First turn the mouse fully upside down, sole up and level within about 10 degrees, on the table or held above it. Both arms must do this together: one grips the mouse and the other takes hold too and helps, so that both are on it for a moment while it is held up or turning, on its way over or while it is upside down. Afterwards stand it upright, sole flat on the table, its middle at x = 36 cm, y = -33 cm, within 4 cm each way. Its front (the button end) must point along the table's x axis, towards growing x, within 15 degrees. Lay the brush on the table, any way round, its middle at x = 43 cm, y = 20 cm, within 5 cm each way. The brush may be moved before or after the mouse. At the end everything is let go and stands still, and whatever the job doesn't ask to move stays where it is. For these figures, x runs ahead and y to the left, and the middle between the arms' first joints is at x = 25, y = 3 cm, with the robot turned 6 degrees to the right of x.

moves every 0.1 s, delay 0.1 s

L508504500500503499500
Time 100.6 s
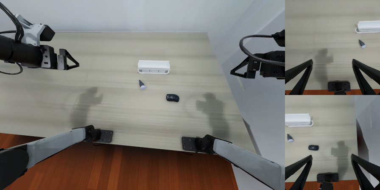C567 R594564300505587549600498493098 L417561315503584554600503491098

L516508499501506499500
L536519497502514497500
L553523495504521496500
L566525495506526494500
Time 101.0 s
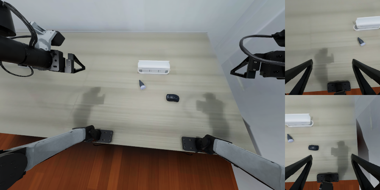C567 R594564300505587549600498493098 L423567314508585551598501483098

L571524498508528493500
L573526500509529492500
L574526502509529492500
L574524502510529491500
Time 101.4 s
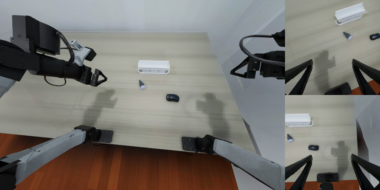C567 R594564300505587549600498493098 L446580311527584547589497454098

L575522503510529491500
L575523503510529490500
L576525504509530490500
L577528504508530490500
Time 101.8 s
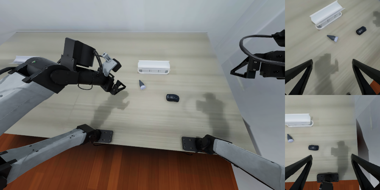C567 R594564300505587549600498493098 L466589309544580541573495432098

L578527503508531490500
L579526501508532489500
L579525500508532489500
L579526498508533489500
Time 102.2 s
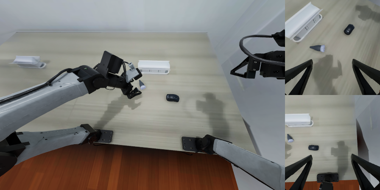C567 R594564300505587549600498493098 L491604308560576524545493411098

L580525497508533488500
L581519499508533487500
L581514500509532486500
L572509499508529487500
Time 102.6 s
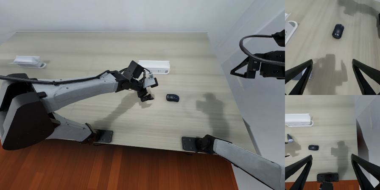C567 R594564300505587549600498493098 L513618307569572505515492401098

L561508497507526488500
L543503496505520491500
L530500496503515492500
L518496496502510494500
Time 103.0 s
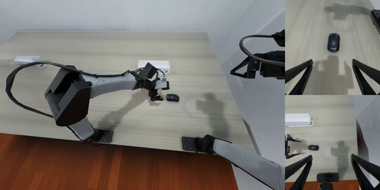C567 R594564300505587549600498493098 L530624307574567493492498400098

L512494496501507495500
L508495496500505497500
L507495497500504497500
L507496497499504497500
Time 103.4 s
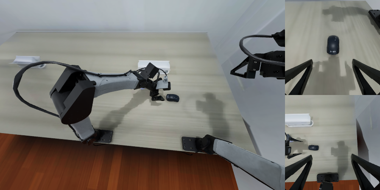C567 R594564300505587549600498493098 L532624307575565491488500401098

L505497497499503498500
L503500497
L501500498
hold
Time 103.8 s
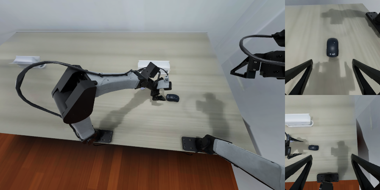C567 R594564300505587549600498493098 L534623306576563488485500401098

hold
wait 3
L510512499500500501495
L519521499500501501495
L519521499500501500490
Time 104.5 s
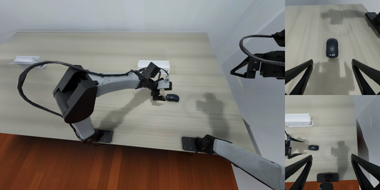C567 R594564300505587549600498493098 L535624306576563487484499401095

L518521499500499500490
L516514501501498499490
L517510504502497498490
L516510504503497499490
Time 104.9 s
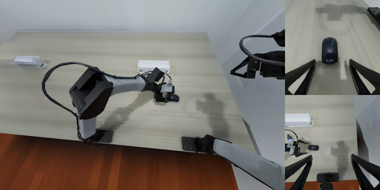C567 R594564300505587549600498493098 L540632303575564484481497402081

L511508505502497499490
L509506506502497499493
L508505507502497499500
L509505506502497499500
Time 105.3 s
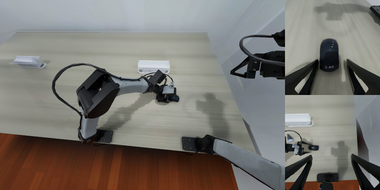C567 R594564300505587549600498493098 L543635303575564483481497402069

L509506505502497500500
L508507504502497500500
L507506505502497500500
L506505505502497500500
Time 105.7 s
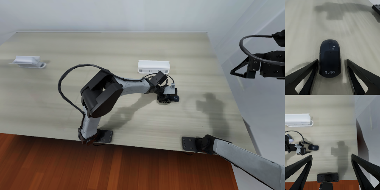C567 R594564300505587549600498493098 L546637303576563484481497402069

L504502506502497500495
L503500505502497500495
L502500505502497500490
L502500505502497500490
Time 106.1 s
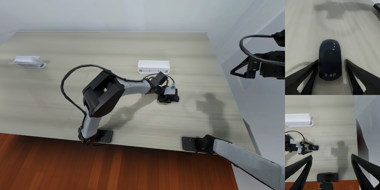C567 R594564300505587549600498493098 L546638303576563484481497402063

L502500505502497500490
L502500504502498500490
L501500503501498500490
L500500502501499500490
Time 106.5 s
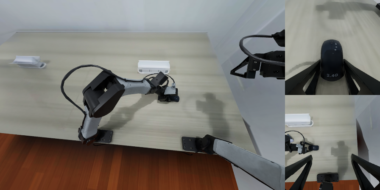C567 R594564300505587549600498493098 L547638304576564486483499401053

L500500501500499500495
L499500501500500500495
L499500500500500500495
L499500500500500500505
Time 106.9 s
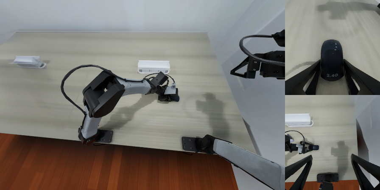C567 R594564300505587549600498493098 L547638304576564487484499401053

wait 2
R493501502504502500500 L499492500
R486503504507503500500 L499483500
R468504509517507502500 L495462503506500499500
R455499515527511503500 L490440507512500499500
R449496520535514508500 L482430514523500496500
